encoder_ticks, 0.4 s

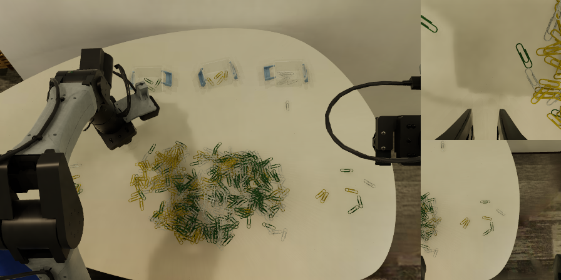R joints -14 78 98 -85 -5 -12, 273 -281 293, 43 -1 -90, -1 -100 0, 98. L joints 2 114 87 -56 5 57, 403 228 58, 12 -8 -99, -82 -57 -6, 22. Camera 3 -5 853, 44 4 -90, 2 -100 -4
1893,2934,3158,1084,1986,1912,98,2070,3348,3040,1411,2101,2692,22

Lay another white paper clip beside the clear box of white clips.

1893,2934,3158,1084,1986,1912,98,2167,3320,3037,1340,2085,2902,22
